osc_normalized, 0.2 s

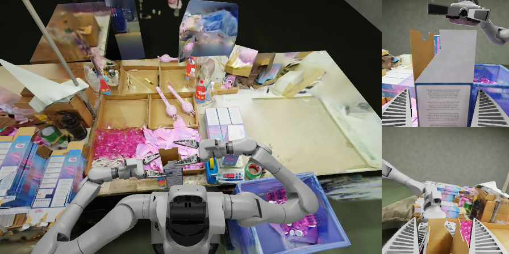R 259 59 429, 0 98 -22, 99 3 16, 96. L 267 120 285, 28 -94 -18, -96 -29 0, 118. Camera -173 9 1280, 56 -2 -82, 0 -100 3

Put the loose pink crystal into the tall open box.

[-0.010, -0.060, 0.035, -0.065, -0.036, 0.051, -0.76, -0.009, 0.052, 0.047, 0.002, 0.001, 0.021, -1.00]
